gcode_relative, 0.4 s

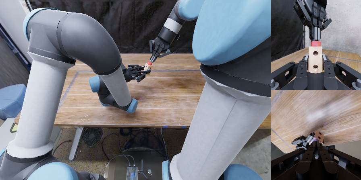R 541 -57 258, -21 45 -87, -52 -80 -30, 1. L 524 -23 203, 42 -91 0, -91 -42 0, 28. Camera -39 28 630, 69 1 -72, 1 -100 -1

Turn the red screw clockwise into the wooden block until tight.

T1 G91 G1 X0.4 Y-1.5 Z2.2 A-8.2 B10.8 C-23.9 S0.0
T2 G91 G1 X-0.4 Y-0.2 Z0.0 A0.0 B0.0 C0.0 S0.0
